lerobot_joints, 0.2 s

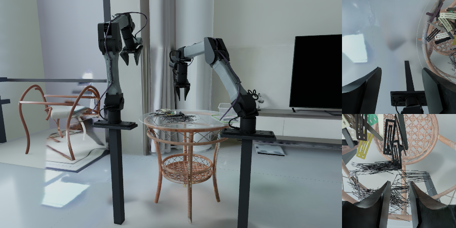R joints 50 129 123 -68 8 28, 309 48 105, 28 10 -95, 35 -94 0, 28. L joints 10 86 110 -82 6 10, 295 350 308, 54 -1 -84, -3 -100 -1, 59. Camera -959 -281 252, 94 29 -18, 30 -95 0
{"right_j1.pos": 50.3, "right_j2.pos": 129.5, "right_j3.pos": 123.0, "right_j4.pos": -68.3, "right_j5.pos": 8.5, "right_j6.pos": 28.4, "right_grip.pos": 32, "left_j1.pos": 10.1, "left_j2.pos": 85.5, "left_j3.pos": 109.9, "left_j4.pos": -82.3, "left_j5.pos": 5.9, "left_j6.pos": 10.5, "left_grip.pos": 68}

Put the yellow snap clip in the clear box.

{"right_j1.pos": 55.6, "right_j2.pos": 135.5, "right_j3.pos": 130.8, "right_j4.pos": -69.3, "right_j5.pos": 17.5, "right_j6.pos": 48.5, "right_grip.pos": 33, "left_j1.pos": 10.1, "left_j2.pos": 85.5, "left_j3.pos": 109.9, "left_j4.pos": -82.3, "left_j5.pos": 5.9, "left_j6.pos": 10.5, "left_grip.pos": 70}
